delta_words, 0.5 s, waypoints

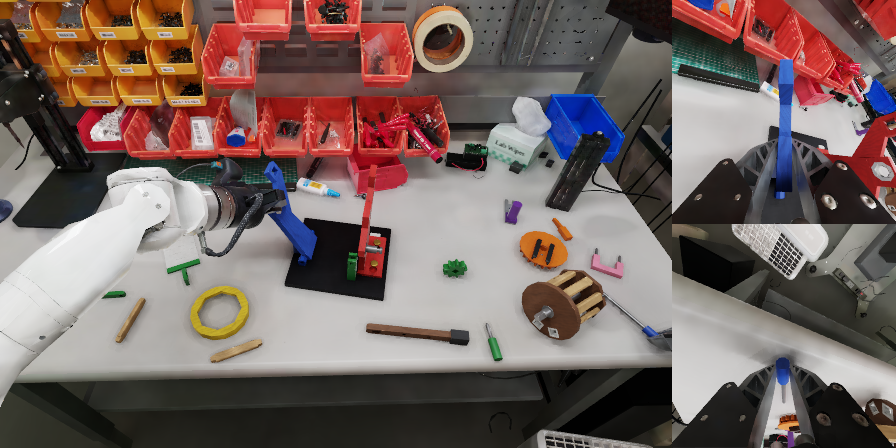R 569 659 332, -20 89 41, -89 0 -45, 14. L -109 555 547, 49 60 63, 84 -53 -15, 12. Camera 672, 0 74 67, 100 0 0

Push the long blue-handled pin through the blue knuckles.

R right 4 up 36 near 10 tipaway 0 close 14 L right 0 close 12
